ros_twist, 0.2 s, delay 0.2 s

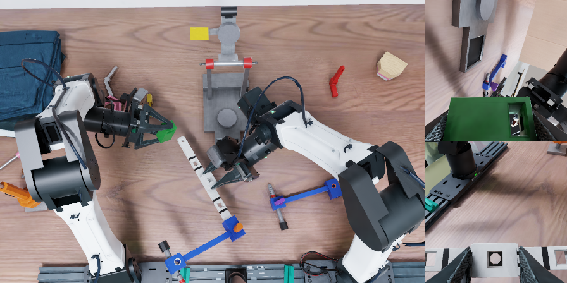R 207 57 122, -46 79 -41, 87 49 -5, 34. L 328 166 105, -4 -93 -37, 20 -38 91, 54. Camera 22 55 891, 33 0 -94, -1 -100 0

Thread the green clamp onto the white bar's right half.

right_twist: {linear: {x: -0.004, y: -0.003, z: 0.048}, angular: {x: 0.02, y: -0.06, z: -0.04}}
right_gripper: {position: 0.000}
left_twist: {linear: {x: -0.009, y: 0.005, z: -0.060}, angular: {x: 0.03, y: 0.18, z: -0.03}}
left_gripper: {position: 0.043}
